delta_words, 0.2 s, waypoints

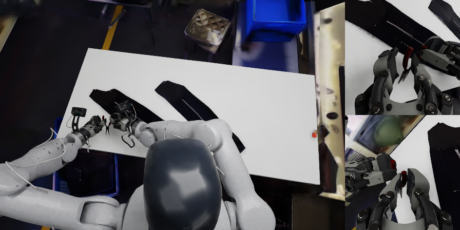R -305 1016 348, -87 27 42, 49 59 64, 9. L -351 1018 338, 41 56 72, 90 -39 -21, 21. Camera 1144, -1 94 34, 100 1 0

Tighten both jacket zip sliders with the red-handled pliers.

R left 4 up 3 away 5 tipaway 2 ccw 4 tipright 4 close 9 L left 6 down 8 near 2 tipaway 1 cw 2 tipright 7 open 1
